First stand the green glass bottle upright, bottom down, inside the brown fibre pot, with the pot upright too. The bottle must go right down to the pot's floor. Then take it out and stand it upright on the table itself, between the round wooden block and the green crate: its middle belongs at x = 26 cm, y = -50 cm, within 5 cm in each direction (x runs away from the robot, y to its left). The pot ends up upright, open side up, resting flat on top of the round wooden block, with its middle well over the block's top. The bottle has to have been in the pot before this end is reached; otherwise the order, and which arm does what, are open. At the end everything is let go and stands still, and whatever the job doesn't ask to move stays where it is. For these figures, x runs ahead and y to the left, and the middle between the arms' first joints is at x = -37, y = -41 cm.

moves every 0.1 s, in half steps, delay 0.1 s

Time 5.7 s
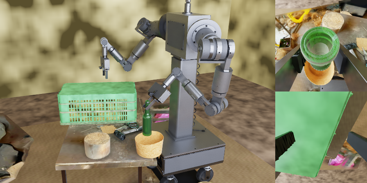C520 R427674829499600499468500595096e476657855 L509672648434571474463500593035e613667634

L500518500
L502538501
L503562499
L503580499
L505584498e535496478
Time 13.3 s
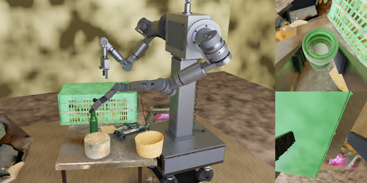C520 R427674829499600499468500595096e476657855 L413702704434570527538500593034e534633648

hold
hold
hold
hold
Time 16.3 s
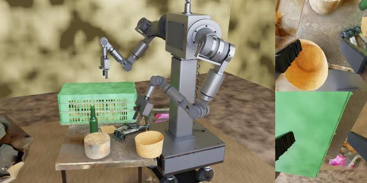C520 R427674829499600499468500595096e476657855 L497700653462592493468494595066e586667620

L599534435508474488500
L598542437508480490500
L596548438505484491500e612500478
L579546449502490494500e600494482
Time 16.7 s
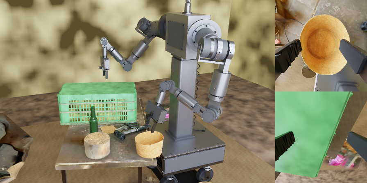C520 R427674829499600499468500595096e476657855 L518708639472596493451492587066e605668614

L566542462
L549534470
L533524478
L517512489
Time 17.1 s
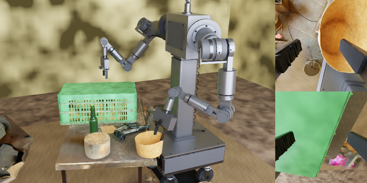C520 R427674829499600499468500595096e476657855 L530716631473596493449492586066e622667609

L505504498e507500511
Le502502513
hold
hold
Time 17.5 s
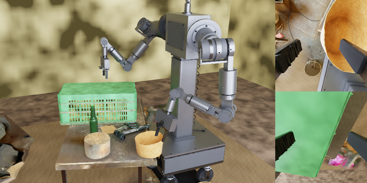C520 R427674829499600499468500595096e476657855 L532717630473596492449492585066e625666609

hold
L496514501501498498500
L492526499
L485542499
L484556498
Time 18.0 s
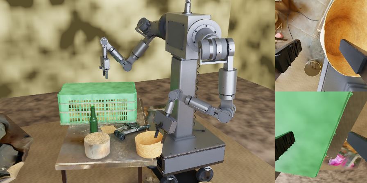C520 R427674829499600499468500595096e476657855 L530721630474596493448492585066e624666609

L484554497500498500486
L487550495502498501486
L491536497501500498484e499502510
L494522498501500498487e497502514
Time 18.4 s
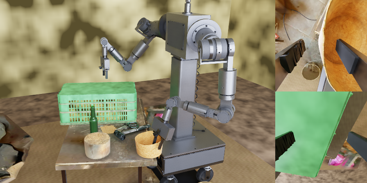C520 R427674829499600499468500595096e476657855 L527732629474596493448492585048e623666609

L496510501500500500460
L500502500500500500460
L499500502500500500485
L500500500500500500495
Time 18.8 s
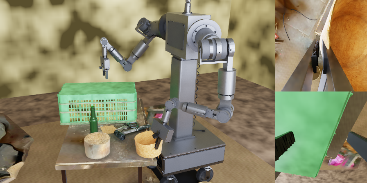C520 R427674829499600499468500595096e476657855 L526734629474596493448492585006e623667610

L500500500500500500495
L500500500500500500495
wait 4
L498480499
L498460499
L485436501
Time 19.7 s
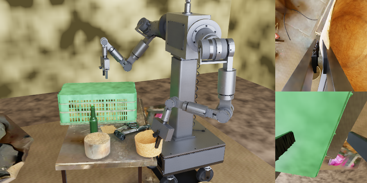C520 R427674829499600499468500595096e476657855 L526731629475596493448492585006e621667611

L475420500
L448414499
L424412499
L401424497e383504531
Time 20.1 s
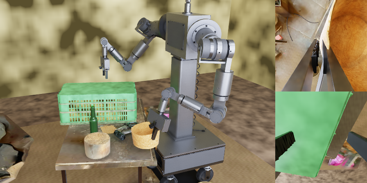C520 R427674829499600499468500595096e476657855 L519714628475597493448493585006e610668613

L387440494e377496531
L383456495
L379468494
L381472494
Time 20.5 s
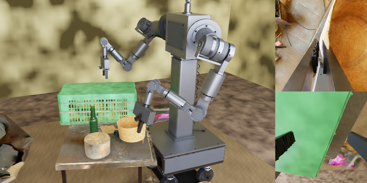C520 R427674829499600499468500595096e476657855 L495703627475597493448492585006e584666618

L379472494
L378474491
L380476492
L381480494
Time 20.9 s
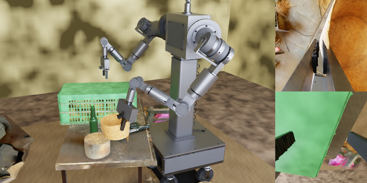C520 R427674829499600499468500595096e476657855 L469698626475596493448492585006e560658618

L379482494
L398492494499500502495
L417502494
L450516497
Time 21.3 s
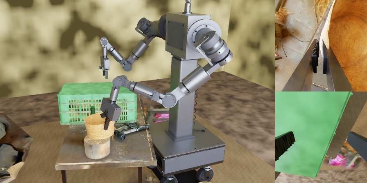C520 R427674829499600499468500595096e476657855 L445696625474596493447492585006e542647619

L473522499
L490514499
hold
hold
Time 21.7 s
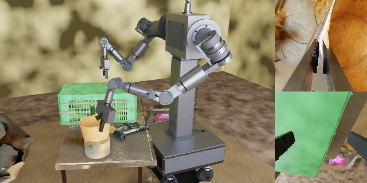C520 R427674829499600499468500595096e476657855 L439700624474596493447492585006e538643620

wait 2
L499510504
L498520506
L499522502
L500520500
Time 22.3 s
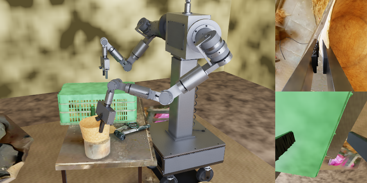C520 R427674829499600499468500595096e476657855 L439702625474596493448492585006e538643620

L502514501
L502510501
L500506500
hold
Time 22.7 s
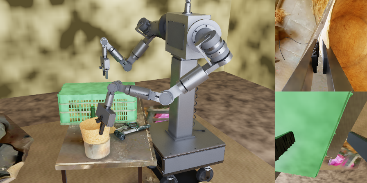C520 R427674829499600499468500595096e476657855 L439705625474596493448492585006e538643621

hold
hold
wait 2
L500502500498500499535
L500502500498500499535
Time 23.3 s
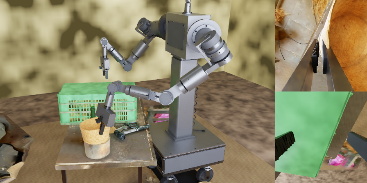C520 R427674829499600499468500595096e476657855 L439705625474596493448492585015e538643621

L500500500500500500514
hold
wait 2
L504482501
L509464503
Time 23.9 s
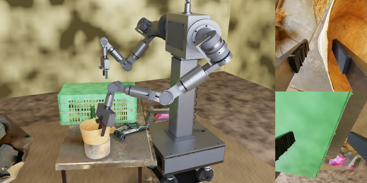C520 R427674829499600499468500595096e476657855 L439705625474596492448493585040e538643621

L516444503
L520426505
L517426506
L517428506
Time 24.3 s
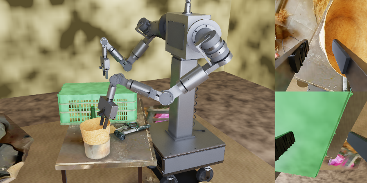C520 R427674829499600499468500595096e476657855 L443692626474596492448493585040e538643621

L513444505
L509458503
L504478501
L497496501
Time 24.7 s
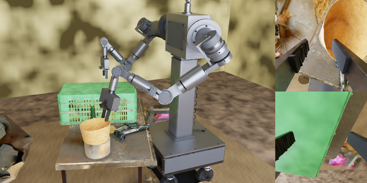C520 R427674829499600499468500595096e476657855 L446680627474596492448493585040e537642621

hold
hold
hold
hold
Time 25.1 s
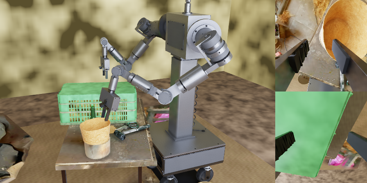C520 R427674829499600499468500595096e476657855 L446680627474596492448493585040e537642621

hold
hold
hold
hold
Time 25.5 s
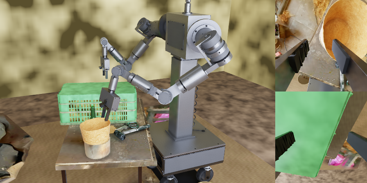C520 R427674829499600499468500595096e476657855 L446680627474596492448493585040e537642621

hold
hold
hold
hold
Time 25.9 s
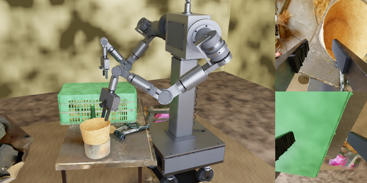C520 R427674829499600499468500595096e476657855 L446680627474596492448493585040e537642621

hold
hold
hold
hold
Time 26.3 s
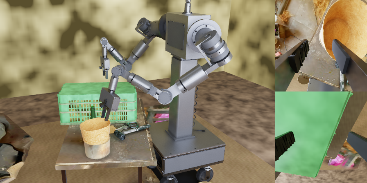C520 R427674829499600499468500595096e476657855 L446680627474596492448493585040e537642621

done
